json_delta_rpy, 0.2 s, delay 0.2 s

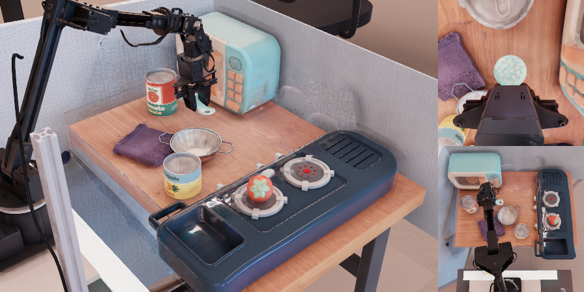R 387 61 66, 2 -5 -100, 100 -2 2, 21. Camera -195 -722 648, 52 63 -58, 77 -63 0

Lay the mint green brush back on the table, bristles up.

{"arm": {"position": {"x": 0.4, "y": 1.4, "z": -7.3}, "rotation": {"roll": 0.5, "pitch": 0.2, "yaw": -0.1}, "grip": 0.28}}
